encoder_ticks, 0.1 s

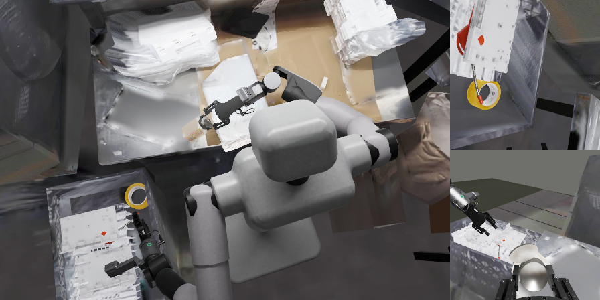R joints 22 21 -48 -82 22 -13 62, 294 138 124, -24 97 -10, 95 25 16, 37. L joints 80 11 -32 -109 -124 17 -9, 67 466 -26, 74 17 -65, 63 16 76, 40. Camera -113 200 1357, 23 -7 -97, -30 -95 0
2301,2289,1502,1118,2300,1896,2757,37,2962,2168,1681,813,641,2245,1944,40

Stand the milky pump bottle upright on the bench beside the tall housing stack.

2296,2369,1557,1117,2396,1972,2802,0,2913,2211,1661,844,727,2168,2097,30
